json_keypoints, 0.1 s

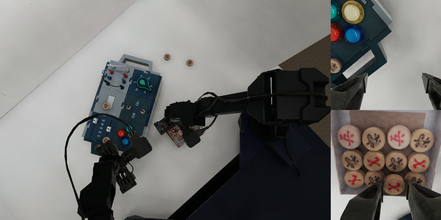R 220 -81 54, 0 -1 -100, 11 99 -1, 24. L 217 157 156, -1 1 -100, -99 13 1, 68. Camera 163 16 904, 13 -11 -99, -66 -75 0
{"right": {"points": [220.3, -79.8, 174.5, 217.6, -102.7, 54.7, 222.5, -59.3, 54.3]}, "left": {"points": [218.2, 156.4, 275.5, 173.1, 162.7, 156.1, 260.0, 151.4, 154.9]}}

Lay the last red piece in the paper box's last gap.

{"right": {"points": [220.1, -80.0, 174.3, 217.9, -99.9, 54.5, 222.1, -62.2, 54.1]}, "left": {"points": [218.2, 156.3, 275.7, 172.9, 162.6, 156.3, 260.7, 151.2, 155.2]}}
